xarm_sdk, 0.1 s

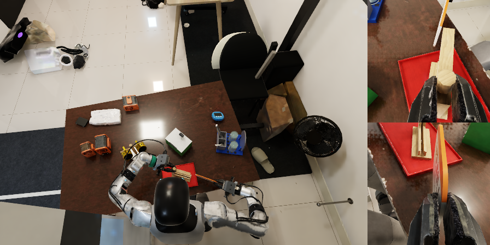R 152 -193 83, 40 85 -35, 92 -37 14, 4. L 218 26 120, -24 -87 -43, -96 27 -1, 16. Camera -32 -31 1135, 46 0 -89, -3 -100 -1
right.set_servo_cartesian([151.7, -192.9, 82.8, 158.0, -67.8, 88.4])
right.set_gripper_position(41)
left.set_servo_cartesian([218.2, 25.9, 120.2, -179.2, -64.3, -106.5])
left.set_gripper_position(172)

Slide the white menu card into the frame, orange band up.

right.set_servo_cartesian([148.9, -187.6, 77.3, 176.7, -72.9, 74.6])
right.set_gripper_position(0)
left.set_servo_cartesian([218.2, 25.9, 120.2, -179.3, -64.2, -106.4])
left.set_gripper_position(10)
